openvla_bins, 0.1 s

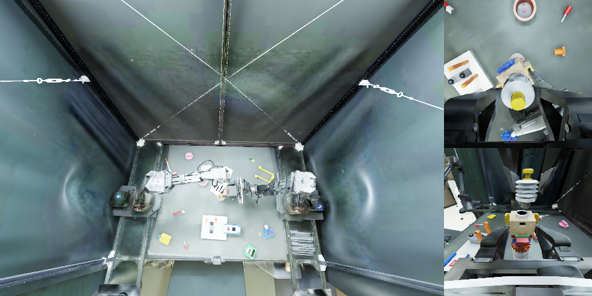R 19 253 1086, -100 3 -5, -5 -90 43, 52. L 1 212 1014, -6 43 90, 51 -76 40, 40. Camera 1252, 3 -43 -90

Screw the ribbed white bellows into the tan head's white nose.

128 128 128 128 128 128 160 129 129 130 129 127 128 117
